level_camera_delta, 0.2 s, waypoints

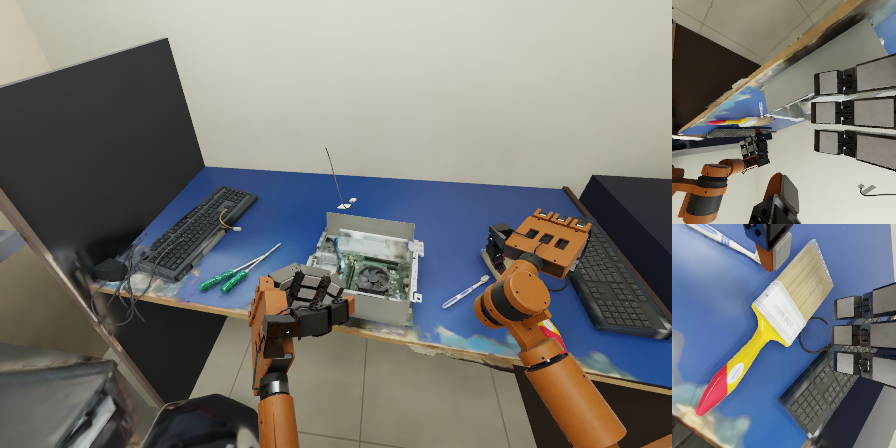R 453 584 563, -5 100 2, -99 -5 13, 80, tips -129 -42 141, -184 -134 130, -160 -163 128, -135 -189 115. L 9 473 366, 97 21 14, -25 69 68, 53, tips -135 58 130, -149 120 129, -122 145 128, -97 169 116. Base. Camera 679, 0 62 78, 100 1 0

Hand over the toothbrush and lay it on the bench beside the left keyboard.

R492502504499476498491t499498498i510507502m510508502r509508502 L500500500500500500499m500500500r500500500 B500500500
